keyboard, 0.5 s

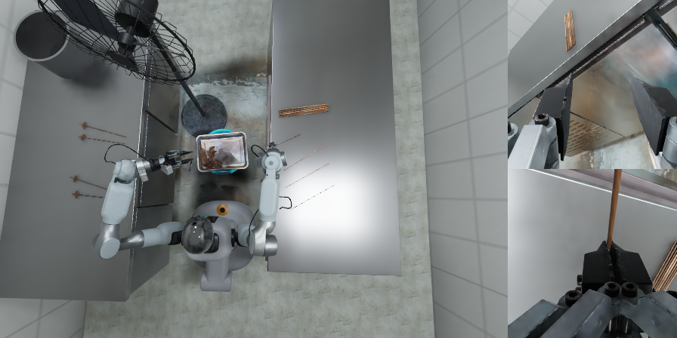R 109 1221 265, 11 89 44, -32 -39 86, 2. L -316 1112 193, 91 31 29, -2 72 -70, 39. Camera 2109, 0 99 11, 100 0 0

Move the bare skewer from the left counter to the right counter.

R> d70 f17 w10 k8 e4 l10 x1
